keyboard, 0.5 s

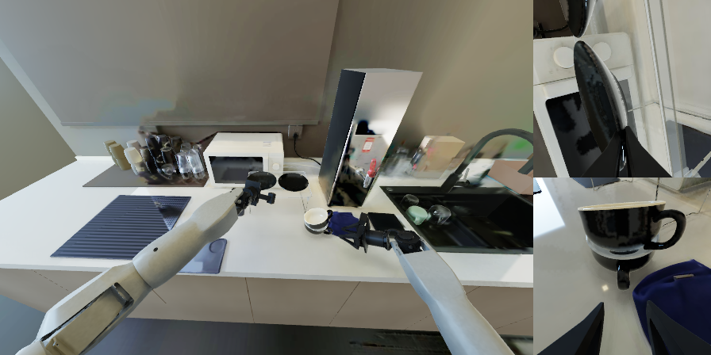R 318 610 434, -75 43 51, 56 1 83, 39. L -50 508 606, 24 50 83, -21 87 -46, 5. Base. Camera 670, -1 59 81, 100 1 0

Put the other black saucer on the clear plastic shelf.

L> f3 w1 i1 z14
